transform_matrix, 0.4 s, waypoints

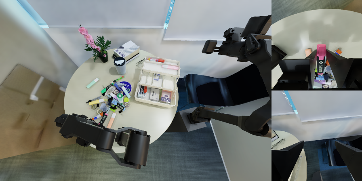R 328 -359 285, 72 -27 -64, -37 -93 -2, 86. L 88 395 60, 0 0 -100, 63 78 0, 21. Camera 12 182 652, 41 -10 -91, -23 -97 1
right matrix: 0.587 -0.371 0.720 0.328 -0.255 -0.928 -0.271 -0.359 0.769 -0.025 -0.639 0.285; gripper: 0.086
left matrix: -0.776 0.630 -0.002 0.088 0.630 0.776 -0.003 0.395 -0.001 -0.003 -1.000 0.060; gripper: 0.021

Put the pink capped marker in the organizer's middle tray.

right matrix: 0.586 -0.371 0.720 0.328 -0.256 -0.928 -0.270 -0.359 0.769 -0.026 -0.639 0.285
left matrix: -0.774 0.634 -0.003 0.088 0.634 0.774 -0.002 0.396 0.001 -0.003 -1.000 0.068; gripper: 0.012
